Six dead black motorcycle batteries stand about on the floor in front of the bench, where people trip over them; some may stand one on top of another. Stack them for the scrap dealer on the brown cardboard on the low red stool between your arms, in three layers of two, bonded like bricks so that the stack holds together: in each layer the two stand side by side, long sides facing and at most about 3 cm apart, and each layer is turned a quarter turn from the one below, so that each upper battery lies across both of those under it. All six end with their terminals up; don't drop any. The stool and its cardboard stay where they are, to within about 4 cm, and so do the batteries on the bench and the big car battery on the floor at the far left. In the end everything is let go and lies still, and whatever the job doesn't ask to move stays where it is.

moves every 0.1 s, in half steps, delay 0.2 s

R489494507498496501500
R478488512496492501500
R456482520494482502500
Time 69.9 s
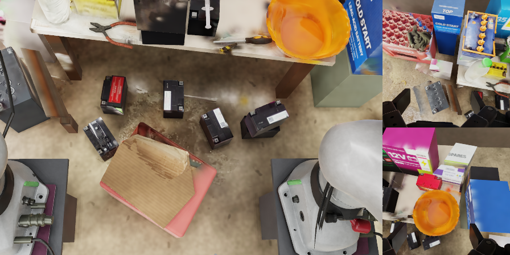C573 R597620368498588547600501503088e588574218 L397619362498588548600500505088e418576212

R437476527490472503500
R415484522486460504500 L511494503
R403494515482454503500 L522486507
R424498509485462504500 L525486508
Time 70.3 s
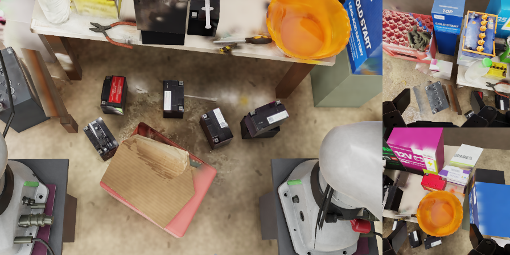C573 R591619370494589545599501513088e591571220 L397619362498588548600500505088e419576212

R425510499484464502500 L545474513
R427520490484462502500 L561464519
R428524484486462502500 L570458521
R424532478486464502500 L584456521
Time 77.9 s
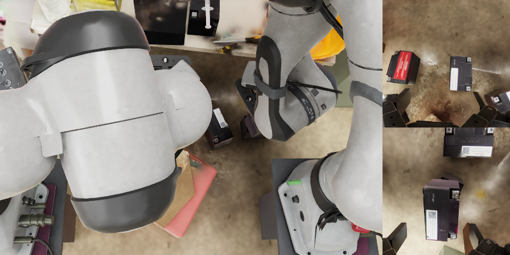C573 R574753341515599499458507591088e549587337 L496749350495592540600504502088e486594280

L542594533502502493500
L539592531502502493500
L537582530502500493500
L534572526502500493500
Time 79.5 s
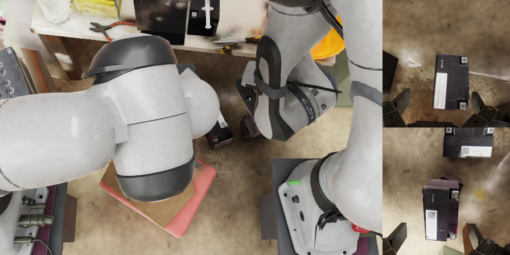C573 R574753342515599499458507591088e549587337 L502774358497592540600503502088e492618288

L517506508
L515506509
L508506506
L505504503
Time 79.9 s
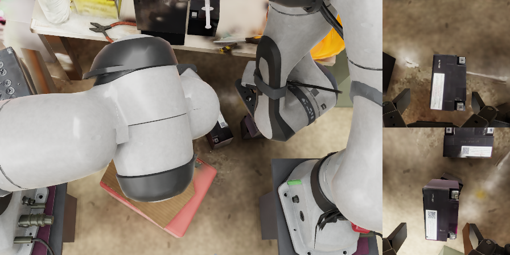C573 R574753342515599499458507591088e549587337 L503774358498592540600501502088e492619288

hold
hold
hold
hold
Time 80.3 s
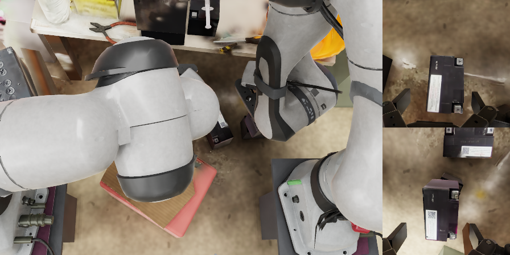C573 R574753342515599499458507591088e549587337 L504775359499591541600500502088e493620288

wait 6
L502508501505500505500
L507520502511500512500
L506540509512500513500
L506556515514500513500
L502564522511500510500
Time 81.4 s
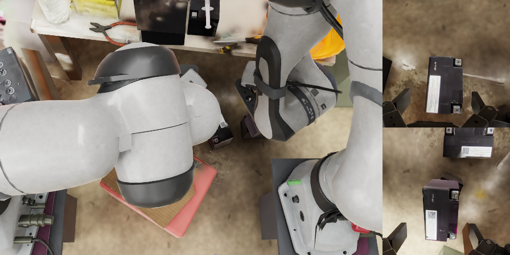C573 R574753341515599499458507591088e548587337 L505775359497590543600503501088e493623285

L495564530508498506500
L492558533503496505500
L492548533503494503500
L495540528501494502500
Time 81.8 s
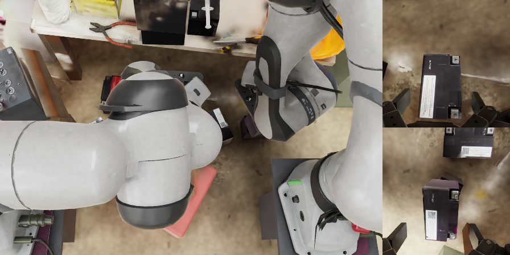C573 R574753341515599499458507591088e548587337 L506783360495588547600506499088e494631281

L494534524501494502500
L493532520499494502500
L494528516499494502500
L493526514499494502500
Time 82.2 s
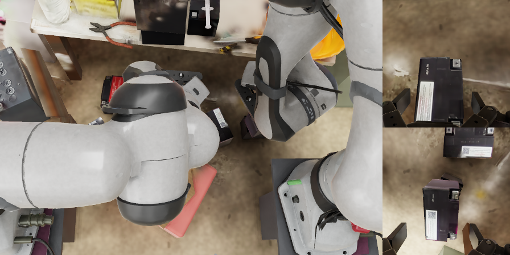C573 R574753341515599499458507591088e548587337 L505786363495588547600506499088e493636282

L493528514499494502500
L493526512499494502500
L492522510499494502500
L492518508499494502500
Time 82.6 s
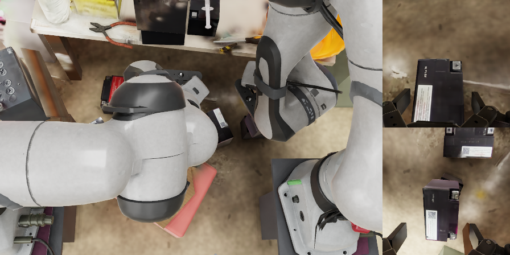C573 R574753341515599499458507591088e548587337 L506788364495588548600507499088e493638283

L491514506499494502500
L491512506499494502500
L495510503
L496510501
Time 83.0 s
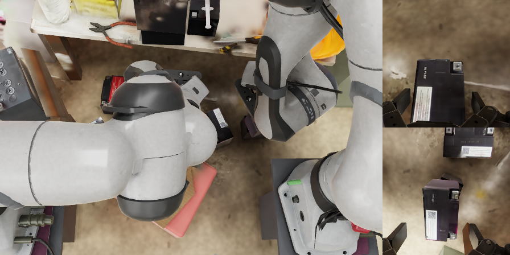C573 R574753341515599499458507591088e549587337 L505789365494588548600507500088e493639283

L498506499
L499504496
hold
hold
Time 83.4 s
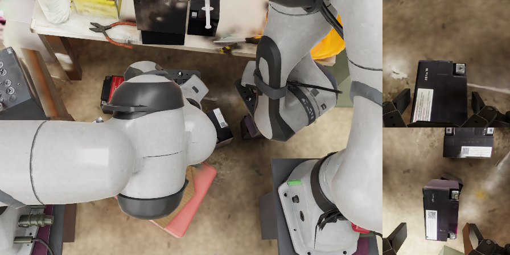C573 R574753341515599499458507591088e549586337 L504791366493588547600507502088e493640284

hold
hold
hold
L500498500499500498460
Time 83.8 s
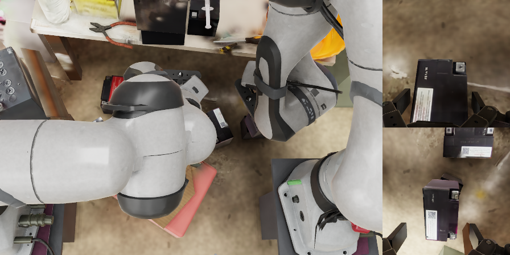C573 R574753341515599499458507591088e549586337 L505791365493588547600508501088e493640284

L500498500499500498460
L500498500499500498460
L502498499499500498460
L498498499500500500460
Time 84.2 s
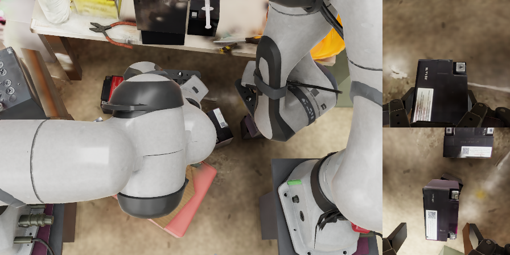C573 R574753341515599499458507591088e549586337 L505791366493588547600507501070e493640284

L498498499500500500460
L498498499500500500460
hold
hold
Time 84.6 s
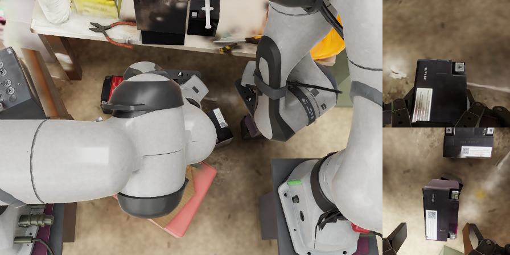C573 R574753341515599499458507591088e549586337 L505791366493588547600507501070e493639285

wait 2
L505486505
L513476511
L525454516500502500490
L535434524500506500490
L528414505502510499490
L517396485502514499490
L501380465502516499490
L491368449504518499490
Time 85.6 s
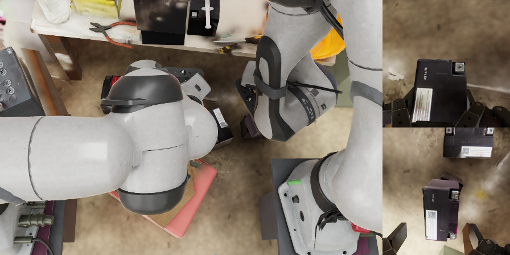C573 R574753341515599499458507591088e549586337 L507787366495589546600507498070e493636284

L488352445504520499490
L488340447503520497490
L491364467504516499490
L496346478503516497490
